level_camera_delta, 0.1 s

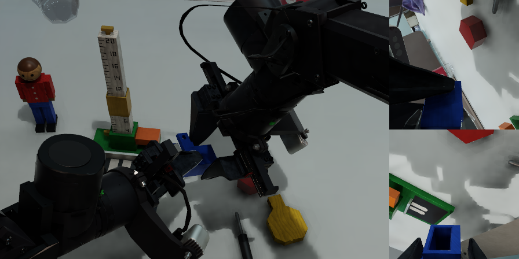R 9 528 388, -49 87 4, 36 24 -90, 40. L -11 524 373, 68 36 64, -48 88 2, 30. Camera 623, 0 77 63, 100 0 0

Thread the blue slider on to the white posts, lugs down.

R499503500499500500499 L500500500500500500470
